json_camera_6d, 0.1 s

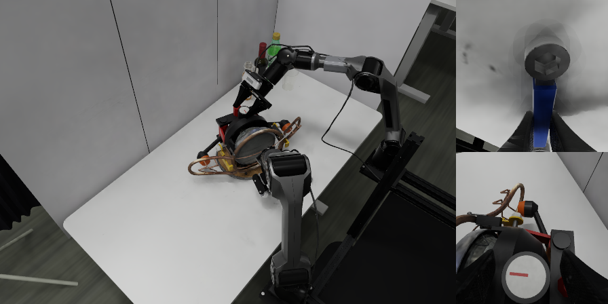R 48 -143 1160, -65 73 20, -55 -63 55, 61. L 208 118 1223, 39 44 81, -34 -74 58, 15. Camera 1054, 0 -62 -79
{"right": {"position": [0.048, -0.143, 1.160], "rotation": [-0.528, -0.249, -0.812, -0.547, -0.632, 0.550], "gripper": 0.061}, "left": {"position": [0.208, 0.118, 1.223], "rotation": [-0.854, 0.501, 0.141, -0.341, -0.743, 0.576], "gripper": 0.015}}

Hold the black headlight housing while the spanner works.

{"right": {"position": [0.051, -0.143, 1.159], "rotation": [-0.482, -0.198, -0.854, -0.642, -0.583, 0.498], "gripper": 0.062}, "left": {"position": [0.209, 0.118, 1.223], "rotation": [-0.854, 0.501, 0.141, -0.341, -0.743, 0.576], "gripper": 0.000}}
